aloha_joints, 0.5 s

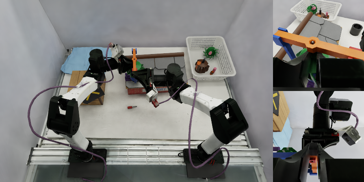R joints 33 92 57 36 -58 -87, 321 47 297, -1 100 1, 3 -1 100, 14. L joints -14 96 67 25 54 3, 416 57 275, 37 -93 -4, -93 -37 -1, 15. Camera -157 10 958, 51 3 -86, 1 -100 -4
[-0.249, 1.679, 1.177, 0.443, 0.946, 0.052, 0.18, 0.579, 1.608, 0.997, 0.628, -1.015, -1.522, 0.17]

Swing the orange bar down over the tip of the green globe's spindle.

[-0.249, 1.679, 1.177, 0.443, 0.943, 0.052, 0.43, 0.579, 1.608, 0.997, 0.628, -1.015, -1.522, 0.00]
